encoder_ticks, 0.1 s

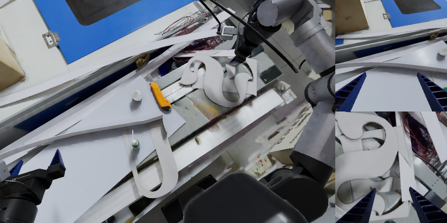R joints -97 -85 81 -60 -111 84 -136, 462 -455 101, 23 13 -97, 70 -71 7, 70. L joints -12 85 33 -123 85 74 67, 441 316 229, 79 -22 -58, -26 -96 1, 103. Camera 214 23 784, 25 -16 -95, -53 -85 0
943,1082,2971,1371,787,3009,499,70,1907,3013,2425,644,3011,2887,2807,103

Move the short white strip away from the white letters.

955,1144,2975,1571,789,3044,362,71,1907,3013,2425,644,3011,2887,2807,103
